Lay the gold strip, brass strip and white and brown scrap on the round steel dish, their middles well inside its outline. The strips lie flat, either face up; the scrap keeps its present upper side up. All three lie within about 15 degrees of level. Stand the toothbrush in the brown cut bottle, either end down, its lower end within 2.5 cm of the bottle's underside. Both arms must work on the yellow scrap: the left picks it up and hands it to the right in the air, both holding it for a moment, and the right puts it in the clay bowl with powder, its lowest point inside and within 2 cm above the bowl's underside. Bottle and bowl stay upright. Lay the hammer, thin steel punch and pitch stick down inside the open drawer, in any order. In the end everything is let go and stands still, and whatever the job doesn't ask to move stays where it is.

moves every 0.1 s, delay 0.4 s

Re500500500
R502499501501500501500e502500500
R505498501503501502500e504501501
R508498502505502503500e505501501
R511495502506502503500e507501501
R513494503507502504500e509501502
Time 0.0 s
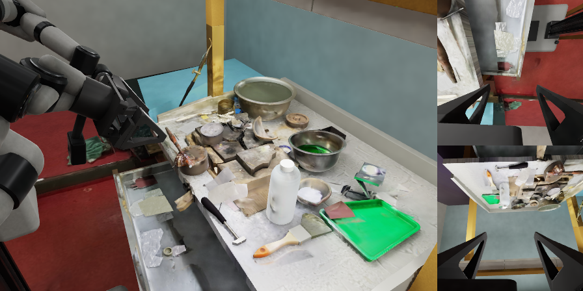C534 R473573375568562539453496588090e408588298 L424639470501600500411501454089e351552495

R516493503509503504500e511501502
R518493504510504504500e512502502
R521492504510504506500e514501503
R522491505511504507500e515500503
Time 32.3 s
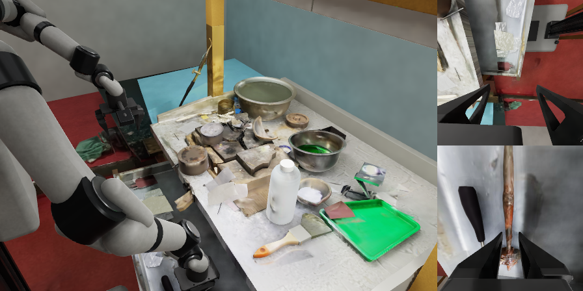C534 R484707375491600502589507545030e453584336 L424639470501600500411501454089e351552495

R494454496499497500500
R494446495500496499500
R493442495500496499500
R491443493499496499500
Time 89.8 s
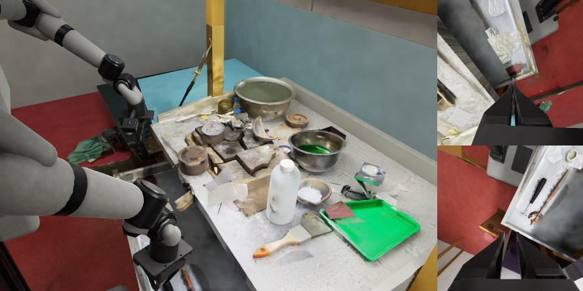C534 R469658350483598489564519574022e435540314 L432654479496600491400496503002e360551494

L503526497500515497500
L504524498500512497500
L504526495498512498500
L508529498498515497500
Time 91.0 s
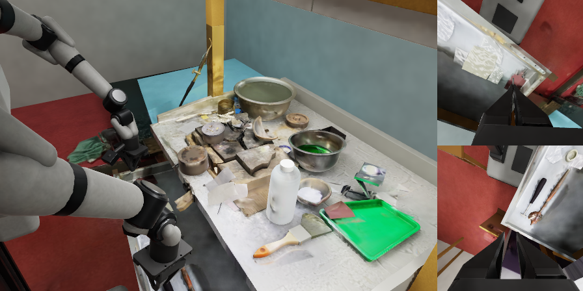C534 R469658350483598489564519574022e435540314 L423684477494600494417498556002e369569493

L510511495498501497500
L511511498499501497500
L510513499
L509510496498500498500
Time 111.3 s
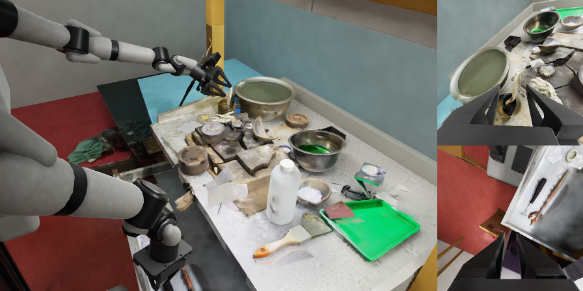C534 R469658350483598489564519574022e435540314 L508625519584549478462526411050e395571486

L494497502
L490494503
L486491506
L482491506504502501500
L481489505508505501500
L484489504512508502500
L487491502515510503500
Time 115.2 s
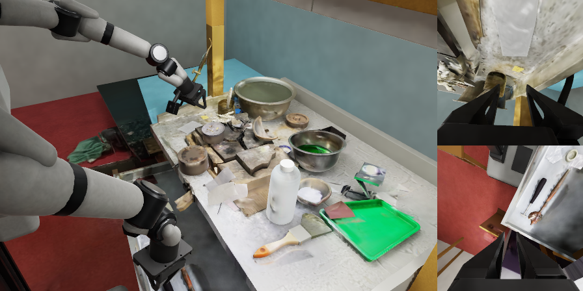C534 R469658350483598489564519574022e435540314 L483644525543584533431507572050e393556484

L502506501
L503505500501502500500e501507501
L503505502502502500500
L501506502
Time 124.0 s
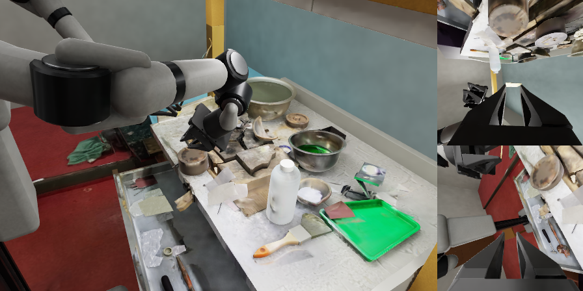C534 R479608412432565534568573496022e456541343 L471611453587542475531492595026e370532484

R499497510500503502500 L500495485501504497500
R499497509500503502500 L500495487500503497500e499504503
R500497510500504502500 L499495485500503497500e499505503
R499497512501503502500 L500495485500503498500
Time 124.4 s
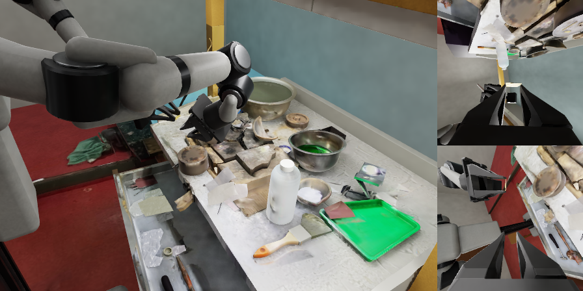C534 R478604419431561540563577490022e457542347 L471610444587537467539488591026e372533484

R499498510501503502500e500497508 L501496491
R499499507e499496507 L501494490501502498500
R500499505499501500500 L501494489500503498500
R500497507500501500500 L501494491500502498500
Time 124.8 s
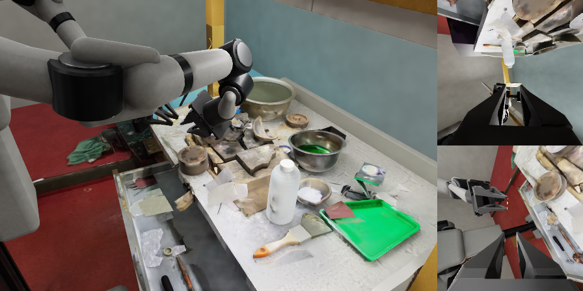C534 R478603422431559543560579487022e458542349 L471609438586535464543486589026e373534484

R499498507500502501500 L501494491
R499499506 L501494490500502498500
R500498505 L501494491500503498500
R500497504 L501495495
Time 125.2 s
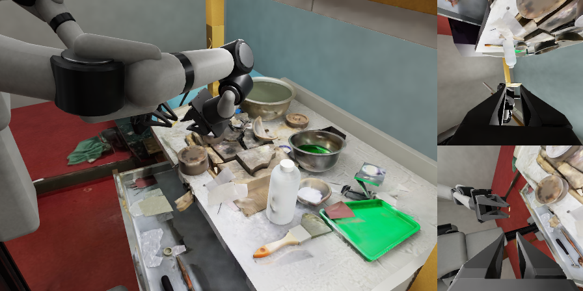C534 R478603425431557545558580486022e458542351 L471609436586535463544485588026e373534484

R500498503 L501495496
R500498502 L502494497
R500498502 L502494497
R500499502 L502494497
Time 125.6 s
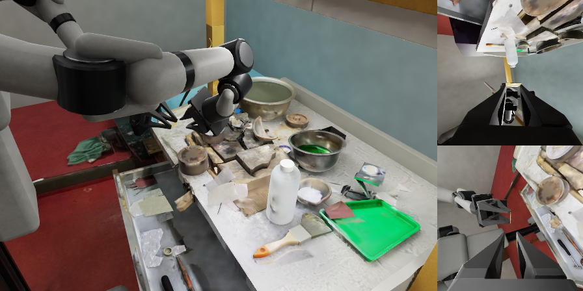C534 R477603426432557546557581484022e458542352 L471609434586535462545485588026e374534484

L501496498
L500498498
L500498499
hold
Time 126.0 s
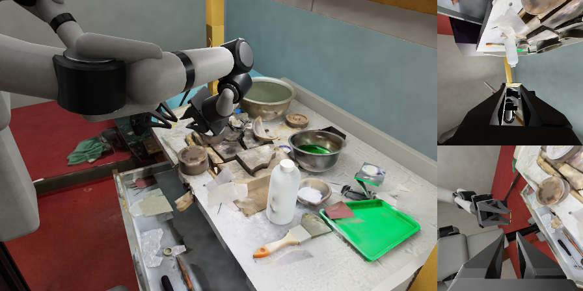C534 R477602426432557546557581484022e458542352 L471608434586534461545485588026e374534484

hold
hold
hold
hold
hold
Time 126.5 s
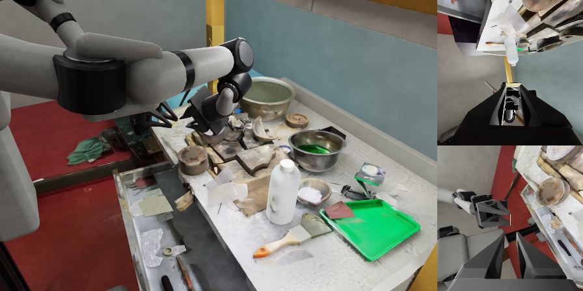C534 R477602427432557546557581485022e458542352 L471608434586533461546484588026e374534484

R495504506
R491507510
R490508509
R490508507
R491506506
R491505506
R492505505
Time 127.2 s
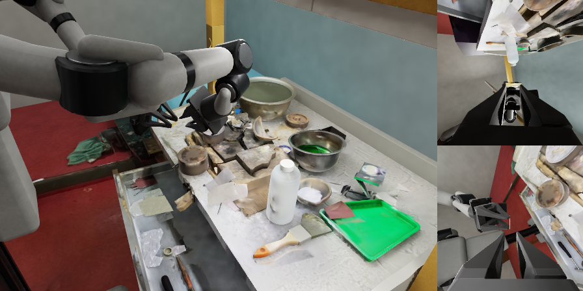C534 R476604429432557547557581484022e459543353 L471608433586533461546484587026e374534484

R493505504
R492505504e499497503
R492505504e499497504
R495505502
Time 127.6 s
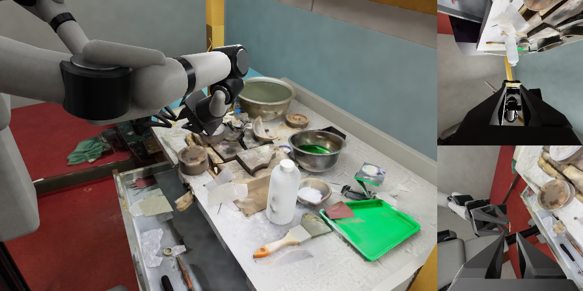C534 R474606431433557547557580484022e459545353 L471608433586533461546484587026e374534484

R499502500
R500502499
R499502499
R499502499
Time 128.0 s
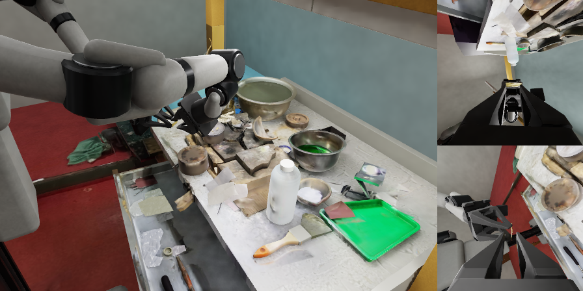C534 R471607433431556546556581485022e459545354 L471608433586533461546484587026e374534484

R499502499
hold
hold
hold
hold
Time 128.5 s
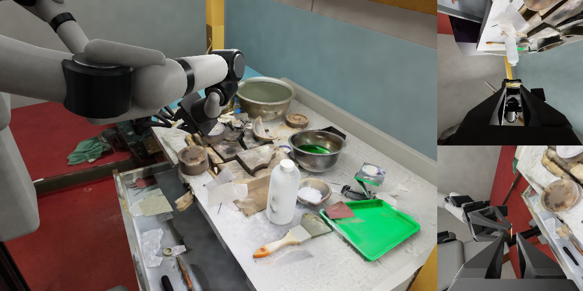C534 R471608433432556546556581485022e459545354 L471608433586533461546484587026e374534484

R501500500500501501495
R501500500500501501495
R500500500500500500492
R500500500500500500493
R500500499500500500494
R500500500500500500495
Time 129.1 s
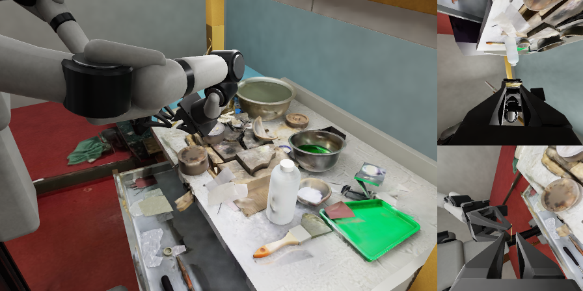C534 R470608433432556546556581485017e459545354 L471608433586533461546484587026e374534484

R500500500500500500495
hold
hold
hold
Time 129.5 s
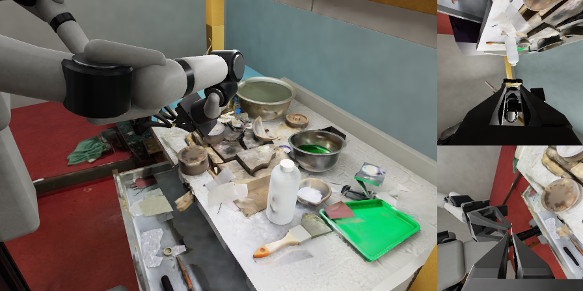C534 R471608433432557546557581484003e459545354 L471608433586533461546484587026e374534484

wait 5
L500500500500500500522
L500500500500500500522
L500500500500500500513
hold
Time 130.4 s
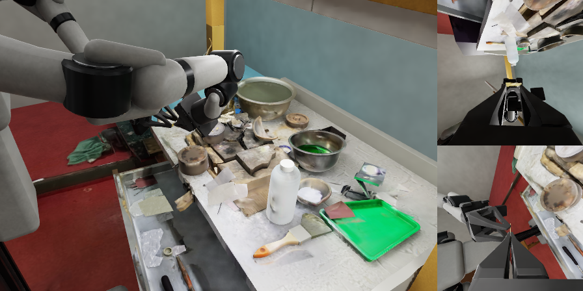C534 R471608433432557546557581484000e459545354 L471608433586533461546484587026e374534484

hold
hold
hold
hold
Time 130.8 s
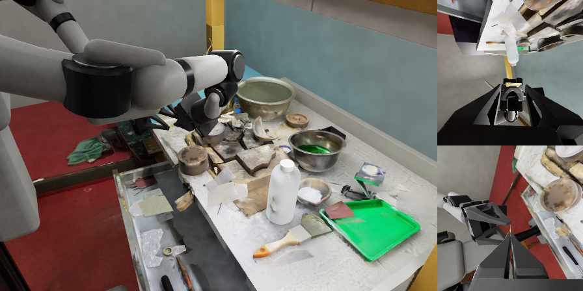C534 R471608433432557546557581484000e459544354 L471608433586533461546484587046e374534484

hold
R507496496499500499500 L496499502
R515491492499500498500 L492497504
R526492490496500489500 L488495506
R529493492494500482500 L485496509
R530496496493500480500 L483497511500498502500
R532500498492500480500 L482497512500496503500
R532504500492500480500 L483499513500494504500
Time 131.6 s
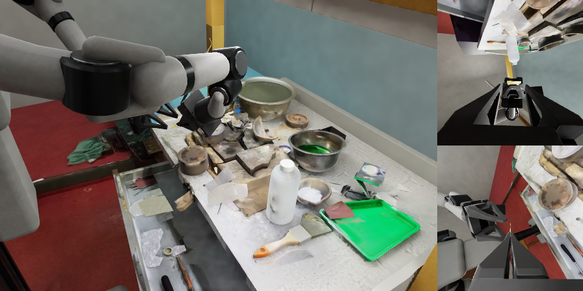C534 R474606431433559545559579484000e459543354 L469606433586533460547485587046e372533484

R531506502492499479500 L483501514499493506500e474497501
R531507503493499479500 L484502515499492507500e473499502
R531507503493499480500 L485501516499492506500
R531509502493499480500 L484503516498493506500
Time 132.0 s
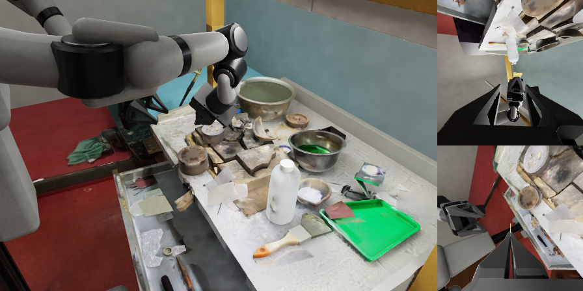C534 R486606429451578539577560477000e457539356 L462605436586535462545485588046e365530484

R532508502493499479500 L484504515499493506500
R531509501493499479500 L483506515499493507500
R531510499493500480500 L485505514499493506500e477502499
R530512497492500480500 L485506515499493506500e478504500
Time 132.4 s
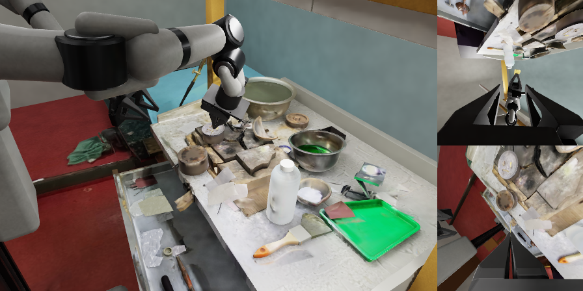C534 R499609430477593529591531473000e457538361 L455605441586542470537490592046e354529483

R529515495492499480500 L485508515498493506500
R528516494492499481500 L485509515498493506500
R528515493492499481500 L484510514498493507500
R526516495492499481500 L484509513499493507500
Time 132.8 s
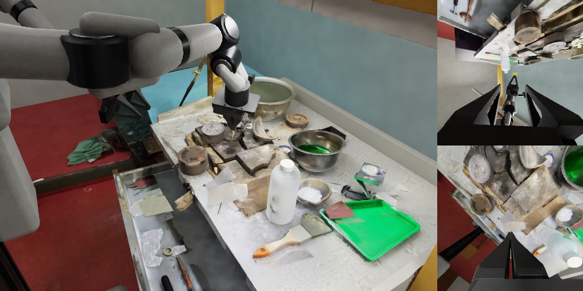C534 R510611430501598522596505471000e458539363 L450607446584548476531494595046e348528482

R526516495493499480500 L485508514499493506500
R527517494493499480500 L485508514498493506500e482504497
R526517493492499481500 L484509515498492507500e482505497
R525517495492499481500 L484509514498492507500
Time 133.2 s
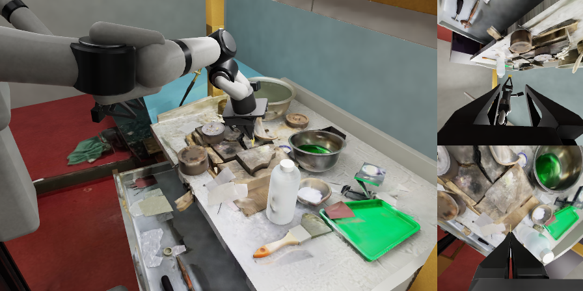C534 R523617427531595510592473473000e459544365 L443610451581556483522498597046e340528481

R525517496492499480500 L485509514499493506500
R525520496494499484500 L487508512499494505500
R522521497495499489500 L488507510499494505500
R520516497496500491500 L489506509499495504500
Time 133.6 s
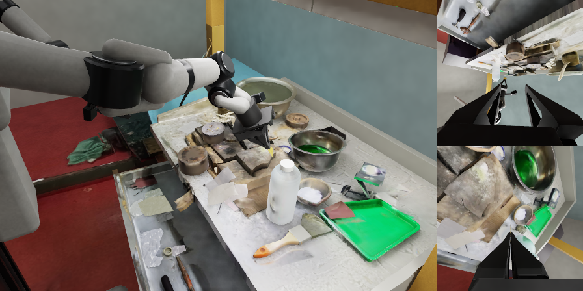C534 R533622425553585502583449477000e460550367 L438613456578561488515501599046e335529480

R515513501498499494500 L492504507499496503500
R511511503 L494504505499496503500
R509508502 L495503504499497502500
R508506502 L496503504
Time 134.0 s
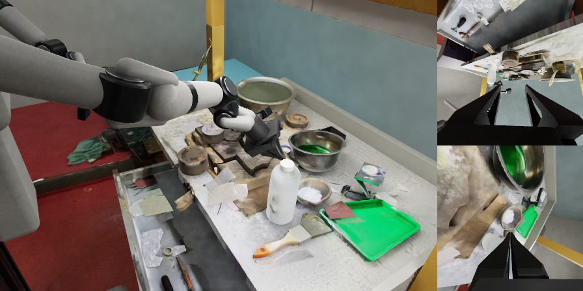C534 R544630422568573496571432482000e460557372 L434615460575566492509502600046e332529478

R506505503 L496503504500498502500
R504505502 L497503503
R504504502e500508502 L497502503
R504504502 L497502504e496504501
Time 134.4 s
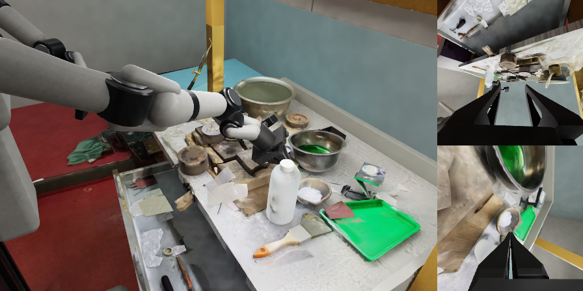C534 R549634421571570495569429484000e460562376 L432616461574567494505503600046e330529477

R503506501 L497502504500497501500
R503506501 L497504503
R502502502 L497503502
R501500503 L498503502
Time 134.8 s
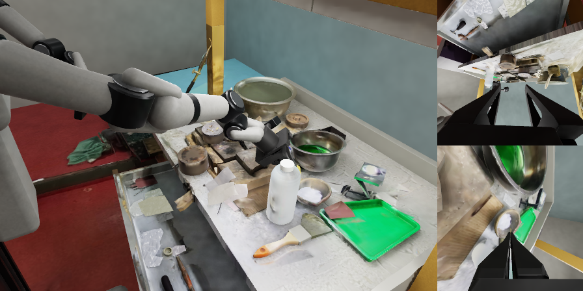C534 R551635422572570496568429483000e460563378 L431617462573568494505503600046e330529477

R500500503 L498502502
R500500503 L498502502
L498502501
L499502500
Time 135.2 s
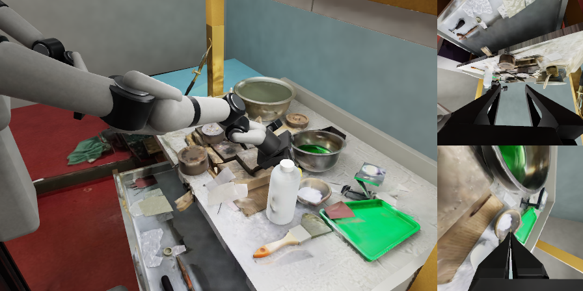C534 R552637421571570495569429484000e460564379 L431617462573568495503504600046e329530477

hold
hold
hold
hold
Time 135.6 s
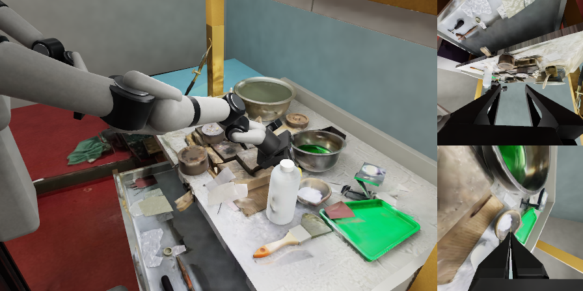C534 R551637422571570496569429484000e459565379 L431617463573569496503503600046e328530477

R508508498
R514515495
R507515496
R504515500
R508512502
R507513500
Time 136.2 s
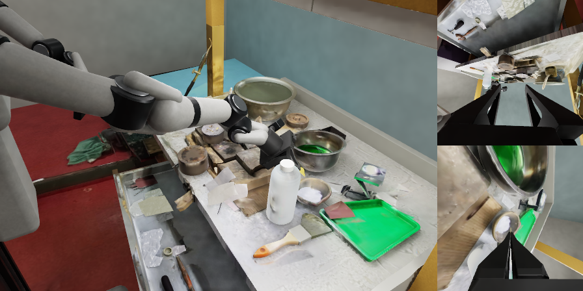C534 R556639420572569496568428483000e459566382 L431617463572569496502503600046e328530477

R503514500
R502513500
R502509499
R503506499
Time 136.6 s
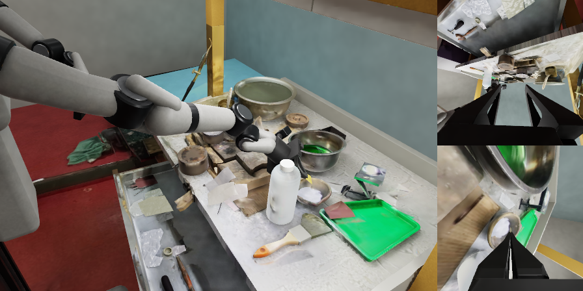C534 R559642420572569496567428483000e457569388 L431617463572569496502503600046e328530477

R505505498
R504507497
R502508497
R501504500
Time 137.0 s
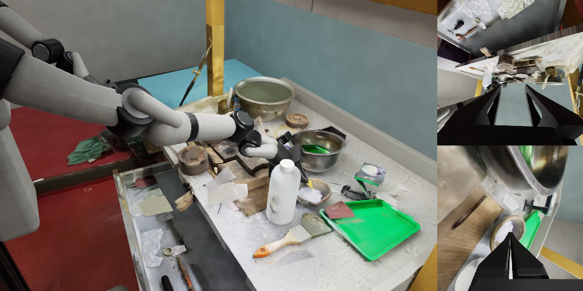C534 R560646420572570496568429484000e458575387 L431617463572569496502503600046e328530477

R500500503
R500498504
R500498503
R500498503
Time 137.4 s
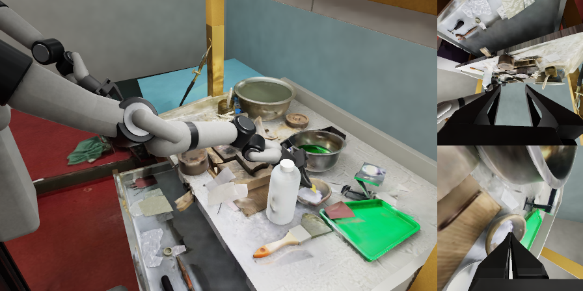C534 R562649418571570495568429484000e458579386 L431617463572569496502503600046e328530477

R500498503
hold
hold
hold
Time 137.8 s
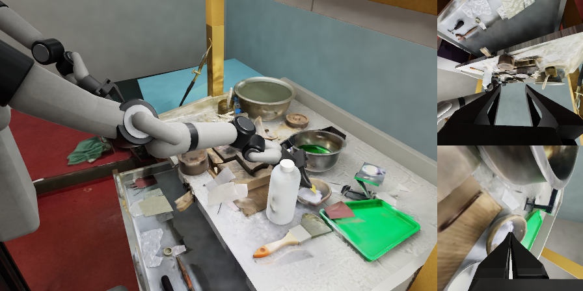C534 R562649418571570496569429484000e458580386 L431617463572569496502503600046e328530477

hold
R500500500500500500513
R500500500500500500513
R500500500500500500510
hold
